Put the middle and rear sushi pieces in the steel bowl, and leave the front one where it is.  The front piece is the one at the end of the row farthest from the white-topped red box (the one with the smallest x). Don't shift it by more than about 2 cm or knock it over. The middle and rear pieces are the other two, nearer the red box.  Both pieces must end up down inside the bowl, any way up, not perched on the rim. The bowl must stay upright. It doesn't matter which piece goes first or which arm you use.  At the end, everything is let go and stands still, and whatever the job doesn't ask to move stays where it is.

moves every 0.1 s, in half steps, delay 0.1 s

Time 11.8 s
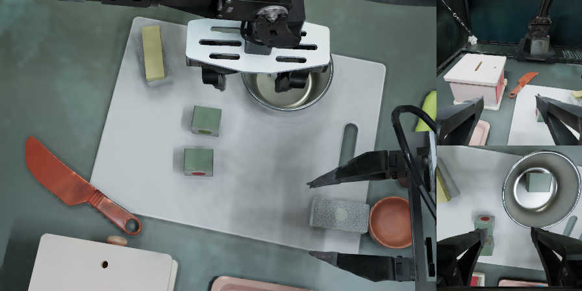C576 R508673311498600501400498506058 L524646270404526502499502400059

R423524420
R434530432
R452536453501500504500
R464540468
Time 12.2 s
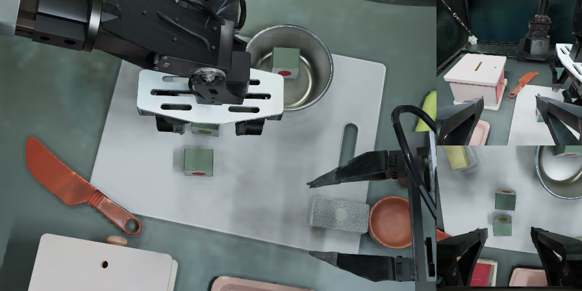C576 R498674300499600501400499505058 L524646270404526502499502400059

R479536481501498504500
R486534492
R489526494
R487524496
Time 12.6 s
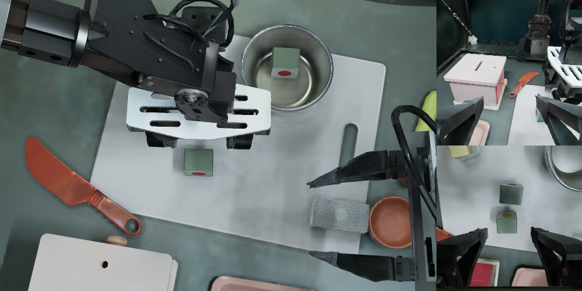C576 R497677298500600501400500504058 L524646270404526502499502400059

R487524496
R487522496
R487522496
R487522496
R487522496
R487522496
R487522496
R489520496
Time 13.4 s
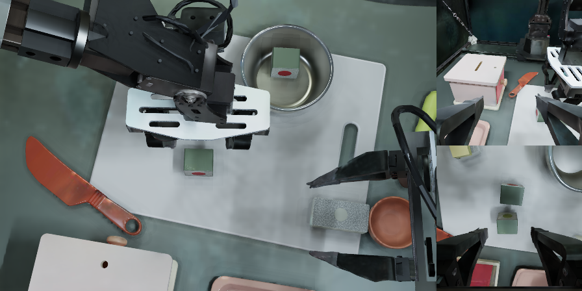C576 R496677298500600501400500504058 L524646270404526502499502400059

R491516497
R495512497
R498506498
R498506498
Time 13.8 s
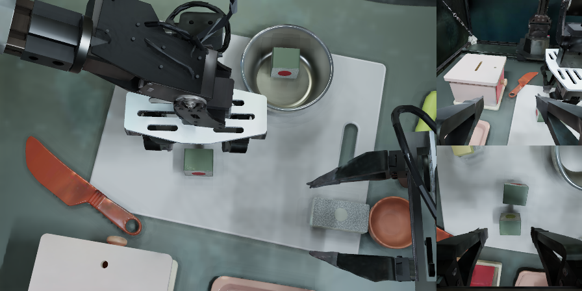C576 R495679297498600501400498504058 L524646270404526502499502400059

R498504498
hold
hold
hold
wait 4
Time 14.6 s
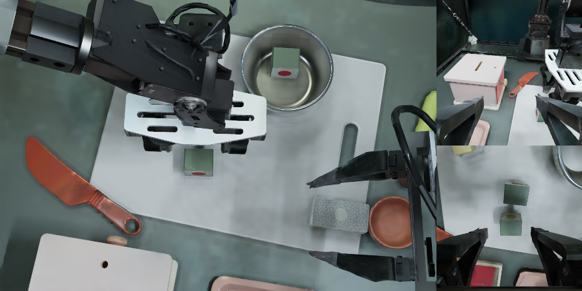C576 R495679297498600501400498504058 L524646270404526502499502400059

hold
R501510494
R500520488
R500534486
R498548488
R499546496
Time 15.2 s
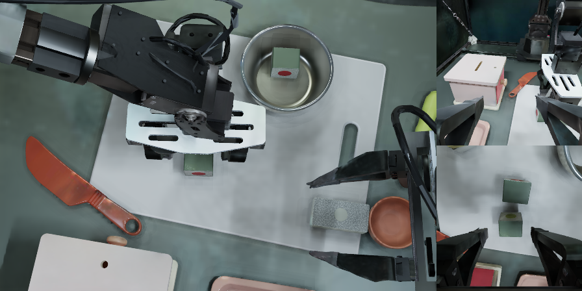C576 R495684295498600501400498504058 L524646270404526502499502400059

R498540500
R498530500
R500522500
R500514502
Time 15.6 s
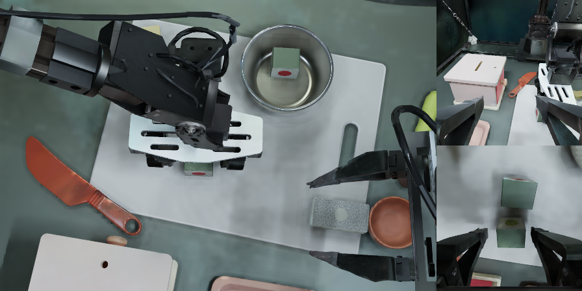C576 R494690295498600501400498504058 L524646270404526502499502400059

R500508502
R500502502500500500460
R498502502500500502460
R498500502500500502470
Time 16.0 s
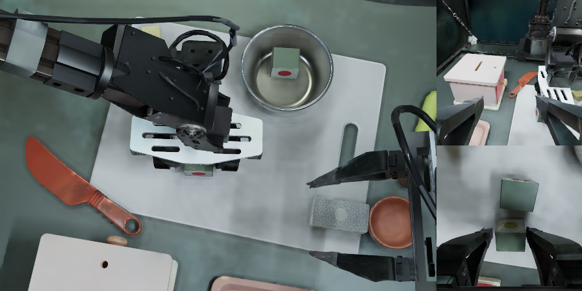C576 R495692295498600501400498504037 L524646270404526502499502400059

R500500500498498500479
R500500500498498500479
R498500502500500500479
R506472501500500498490
R514444500499500494490
